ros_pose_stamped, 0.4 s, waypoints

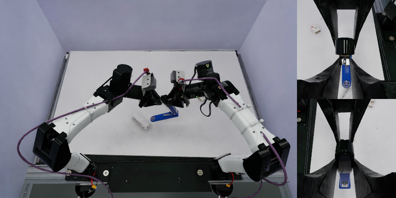R 246 -66 260, 5 92 -39, 100 -6 -1, 30. L 248 -31 253, -5 -97 -25, -100 4 1, 16. Camera -157 10 951, 51 1 -86, -1 -100 -1
right_pose: {position: {x: 0.2458, y: -0.0662, z: 0.2600}, orientation: {x: -0.608, y: -0.569, z: -0.398, w: 0.384}}
right_gripper: {position: 0.0297}
left_pose: {position: {x: 0.2478, y: -0.0315, z: 0.2535}, orientation: {x: 0.548, y: -0.569, z: 0.420, w: 0.446}}
left_gripper: {position: 0.0160}

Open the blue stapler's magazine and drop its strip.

right_pose: {position: {x: 0.2451, y: -0.0655, z: 0.2607}, orientation: {x: -0.612, y: -0.567, z: -0.399, w: 0.382}}
right_gripper: {position: 0.0000}
left_pose: {position: {x: 0.2487, y: 0.0088, z: 0.2096}, orientation: {x: 0.551, y: -0.569, z: 0.418, w: 0.444}}
left_gripper: {position: 0.0111}
